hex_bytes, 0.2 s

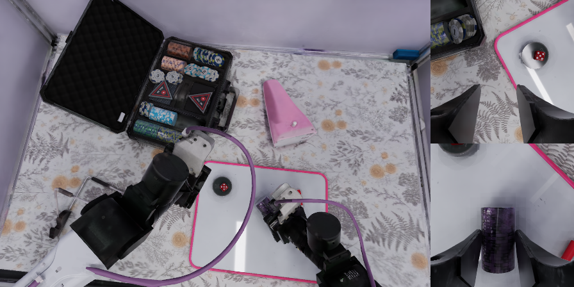R 137 710 36, -51 60 62, 77 0 64, 39. L -60 603 106, 38 73 56, 83 0 -56, 39. Camera 759, 0 96 28, 100 0 0

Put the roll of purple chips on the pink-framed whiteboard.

8057FA804800800800FFF8008008008008008008C5
